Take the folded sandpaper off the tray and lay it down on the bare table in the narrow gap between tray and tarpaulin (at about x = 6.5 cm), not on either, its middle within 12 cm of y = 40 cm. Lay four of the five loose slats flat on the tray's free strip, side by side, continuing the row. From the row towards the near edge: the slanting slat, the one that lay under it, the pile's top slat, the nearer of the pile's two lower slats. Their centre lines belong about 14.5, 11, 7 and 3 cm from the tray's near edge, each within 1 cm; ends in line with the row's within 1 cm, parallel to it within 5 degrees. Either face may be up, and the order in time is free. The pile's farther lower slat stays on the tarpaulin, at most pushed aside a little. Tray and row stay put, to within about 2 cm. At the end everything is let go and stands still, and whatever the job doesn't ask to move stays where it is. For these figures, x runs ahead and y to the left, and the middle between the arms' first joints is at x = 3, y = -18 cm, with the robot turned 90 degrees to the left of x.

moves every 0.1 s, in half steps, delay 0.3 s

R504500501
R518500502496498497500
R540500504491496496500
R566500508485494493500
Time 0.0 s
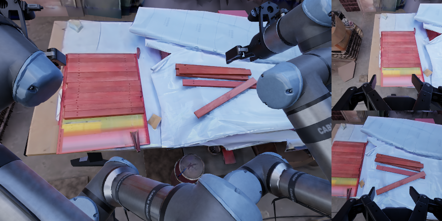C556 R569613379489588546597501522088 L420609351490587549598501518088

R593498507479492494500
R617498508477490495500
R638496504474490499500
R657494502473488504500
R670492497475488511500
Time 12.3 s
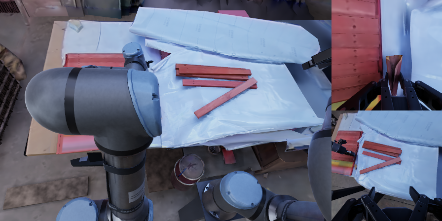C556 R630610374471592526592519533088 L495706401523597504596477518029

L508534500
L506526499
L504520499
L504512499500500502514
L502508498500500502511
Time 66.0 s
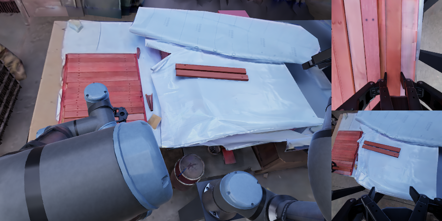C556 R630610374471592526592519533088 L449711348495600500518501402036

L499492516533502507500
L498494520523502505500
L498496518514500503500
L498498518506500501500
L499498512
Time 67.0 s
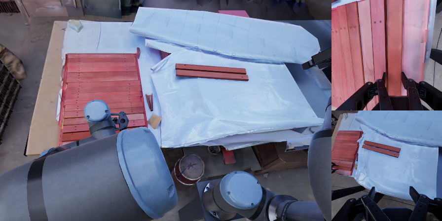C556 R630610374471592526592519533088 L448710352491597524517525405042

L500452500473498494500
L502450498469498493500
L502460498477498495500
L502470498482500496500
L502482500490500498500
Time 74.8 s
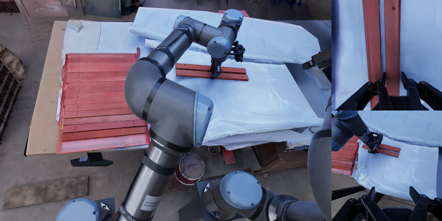C556 R630610374471592526592519533088 L573680425506600502496502400042

L502500498500500500464
L500500498500500500464
hold
hold
hold
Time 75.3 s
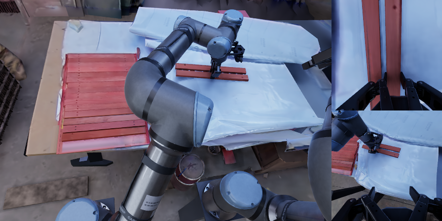C556 R630610374471592526592519533088 L573680425506600502496502400035

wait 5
L500494498
L500488498
L500476498
L500464498
L500452502
L500446502
L500454502
L500466502
L500476502
L500484502
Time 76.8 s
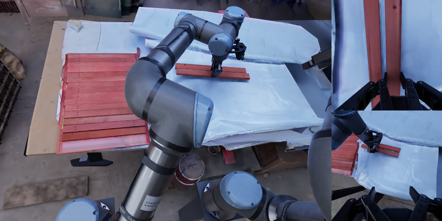C556 R630610374471592526592519533088 L573676424505600501496501400035

L500490500
L500494500
hold
hold
hold
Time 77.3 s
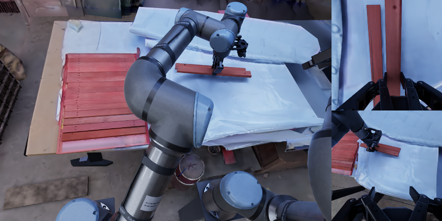C556 R630610374471592526592519533088 L573672424506600502496502400035

hold
L500504500
L500504500
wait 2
L494500501
L473496504
L441490506500498502490
L400480510502496502490
L358474507502494502490
L316468502502492502490
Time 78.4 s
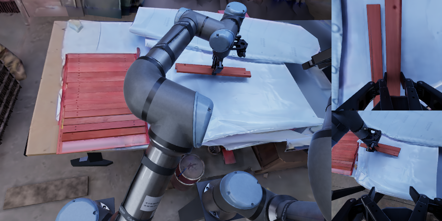C556 R630610374471592526592519533088 L572673424506600502496502400035

L279466491501492504490
L250468472501490504490
L301476473501494504490
L285480453501492504490
L271486432501492504490
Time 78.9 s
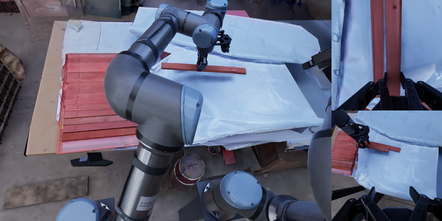C556 R630610374471592526592519533088 L550669425504600502499502400035

L244494404499490504490
L295498416499492504490
L288506392499490504490
L285516367499490506490
L331516389499492504490
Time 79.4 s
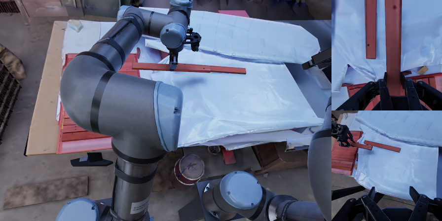C556 R630610374471592526592519533088 L515666417502600503503502400035

L322526363499492504490
L323538338499490504490
L319552309499490506490
L361546342499492504490
L372556330497492504490
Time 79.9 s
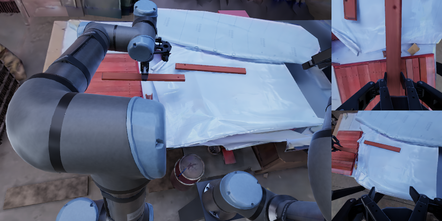C556 R630610374471592526592519533088 L486668400500600502508502400035

L388566323497490504490
L395578310497490504490
L406586305497490504490
L423588310497490504490
L440586328497492504490
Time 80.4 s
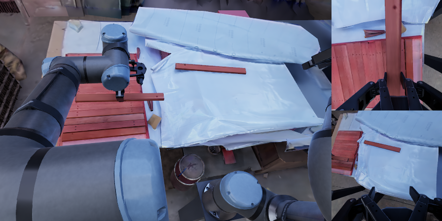C556 R630610374471592526592519533088 L464676374498600501512501401035

L457578352497492504490
L472566382498494502490
L481550414
L489532445
L494518468
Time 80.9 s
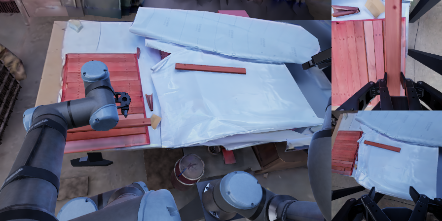C556 R630610374471592526592519533088 L452688347496600500517500402035

L497510483
L498504491
hold
hold
hold
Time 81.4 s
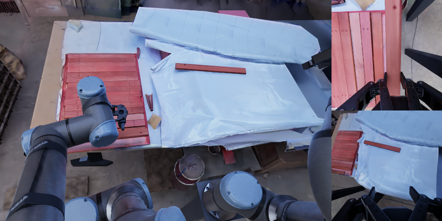C556 R630610374471592526592519533088 L451693339496600499519500402035

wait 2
L500512502
L502524502
L502536502
L502544502
L502542500
L502544500
L500544500
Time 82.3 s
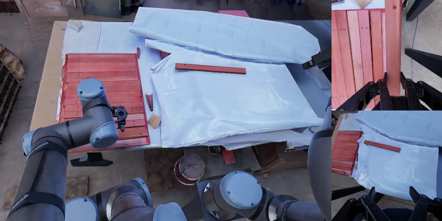C556 R630610374471592526592519533088 L451695339496600499519500402035

L500546500
L500548500
L500544500
L500542500
L502542500
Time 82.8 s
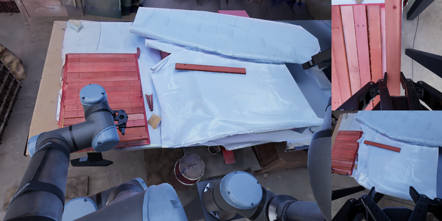C556 R630610374471592526592519533088 L451702339496600499519500402035

L502538500
L502534500
L502526500
L502520500
L500512500506500501514
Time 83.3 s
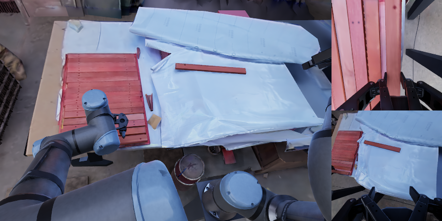C556 R630610374471592526592519533088 L451708339496600499519500402035

L500506500512500502507
L500500502525502505507
L501496504537502508507
L500494510541502509506
L499492512543502509500
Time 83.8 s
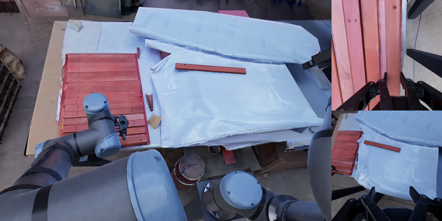C556 R630610374471592526592519533088 L451711339495600501519502402036

L499494516533502507500
L498496520523502505500
L498496518514500503500
L498498518506500501500
L499498512
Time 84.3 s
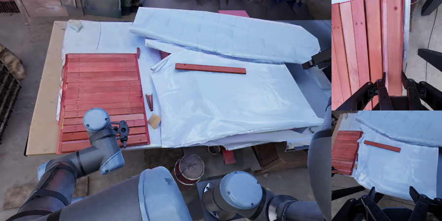C556 R630610374471592526592519533088 L450710340491598520517521404042

L500498508
L501486506494500499500
L501476504488500498500
L500466502484500497540
L500458502480500496540
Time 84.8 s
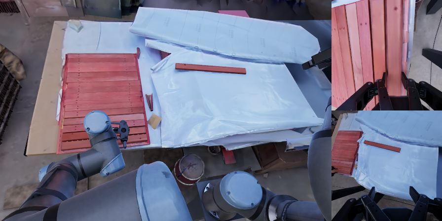C556 R630610374471592526592519533088 L450710342490597524517525405042

L500454500480500496540
L502450500478498495540
L502448498478498495532
L502448498478498495517
L502460498484500497505
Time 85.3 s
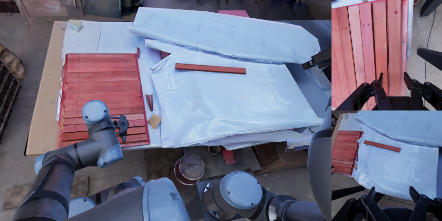C556 R630610374471592526592519533088 L450705342492598516517517403063

L500472500490500498505
L500484500
L500492502
L500496502
L502498502
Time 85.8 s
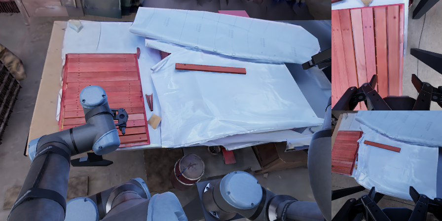C556 R630610374471592526592519533088 L450699342494600506518507402087

L502498500
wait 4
L499492506
L494466517498500498500
L491430533496500497500
L488386547495500495500
L489348555493500492500
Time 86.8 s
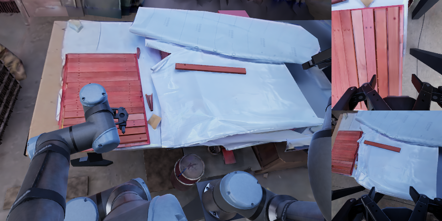C556 R630610374471592526592519533088 L450698342494600506518507402087

L493320552491500492500
L497310542492500490500
L502322529491500492500
L505358517493500492500
L505402507
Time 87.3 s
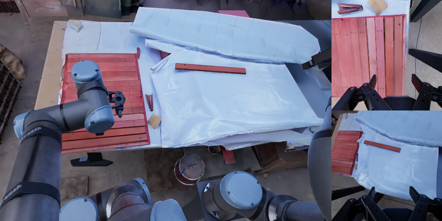C556 R630610374471592526592519533088 L448681349497600503518503402087

L504442503
L504470501
L502486500
L500494500
hold
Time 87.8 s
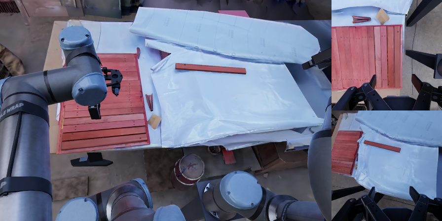C556 R630610374471592526592519533088 L449661352500600500518500402087

hold
hold
hold
hold
hold
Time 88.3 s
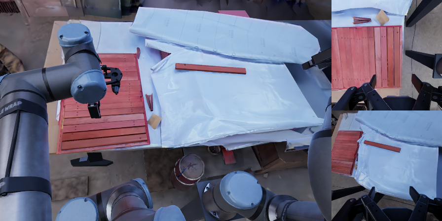C556 R630610374471592526592519533088 L449660352500600499518499402087

hold
hold
hold
hold
hold
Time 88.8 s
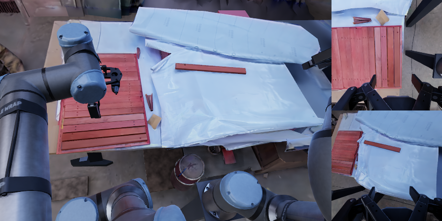C556 R630610374471592526592519533088 L449660352501600500518499402087

hold
hold
hold
hold
